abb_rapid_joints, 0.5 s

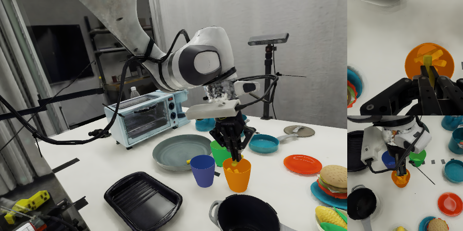R joints -6 32 -12 -109 -5 143 -15, 599 -215 107, -2 -18 -98, -7 98 -18, 9. Camera 186 -450 414, 62 71 -32, 70 -69 -16
MoveAbsJ [-5.5,32.4,-12.2,-109.5,-5.5,143.3,-14.6], vmax, fine, tool0;
g_MoveTo 9.1;

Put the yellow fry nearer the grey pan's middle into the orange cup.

MoveAbsJ [-5.7,31.9,-12.0,-110.2,-5.4,143.6,-14.0], vmax, fine, tool0;
g_MoveTo 0.3;
